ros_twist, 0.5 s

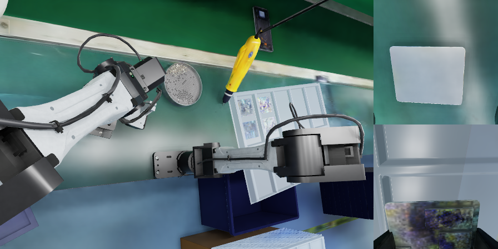R -9 -522 68, 0 -15 -99, -99 -15 2, 57. L 143 20 51, 9 -12 -99, -96 26 -12, 88. Camera 4 196 702, 13 -53 -84, -8 -85 53

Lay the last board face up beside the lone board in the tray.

right_twist: {linear: {x: 0.000, y: 0.001, z: -0.033}, angular: {x: 0.11, y: 0.00, z: 0.01}}
right_gripper: {position: 0.051}
left_twist: {linear: {x: 0.005, y: -0.011, z: -0.058}, angular: {x: 0.20, y: 0.12, z: 0.00}}
left_gripper: {position: 0.089}
